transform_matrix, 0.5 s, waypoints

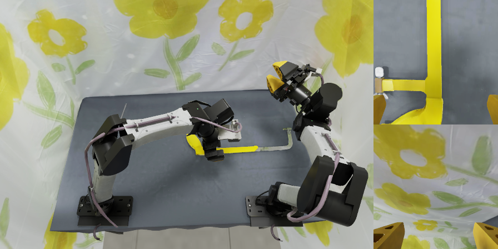R 367 -283 318, 78 61 10, 14 -1 -99, 62. L 210 -109 106, 6 -36 -93, -100 -7 -4, 93. Camera -146 -14 872, 50 2 -87, 0 -100 -2
right matrix: 0.605 0.141 0.784 0.367 -0.791 -0.012 0.612 -0.283 0.096 -0.990 0.104 0.318; gripper: 0.062
left matrix: 0.048 -0.997 0.061 0.210 -0.931 -0.067 -0.359 -0.109 0.362 -0.039 -0.931 0.106; gripper: 0.093

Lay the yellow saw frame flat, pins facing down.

right matrix: 0.605 0.142 0.784 0.367 -0.791 -0.013 0.612 -0.283 0.098 -0.990 0.104 0.318
left matrix: 0.046 -0.998 0.050 0.208 -0.923 -0.061 -0.381 -0.072 0.383 -0.029 -0.923 0.139; gripper: 0.094
